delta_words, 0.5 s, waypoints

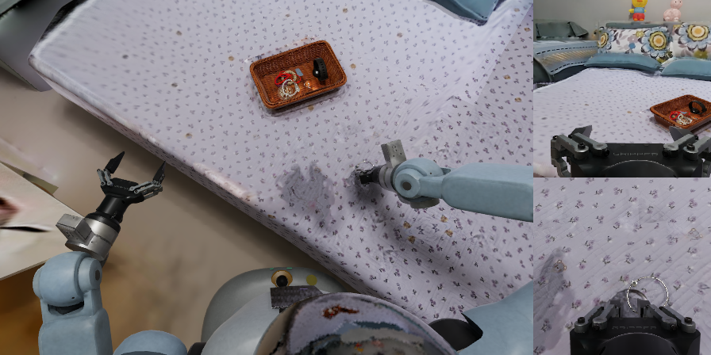R 289 891 320, -12 92 37, 95 0 30, 23. L -286 662 283, 25 26 93, 97 -3 -25, 104. Camera 926, 0 94 33, 100 0 0

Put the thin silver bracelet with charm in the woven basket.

R left 3 down 14 away 7 tipaway 0 close 1
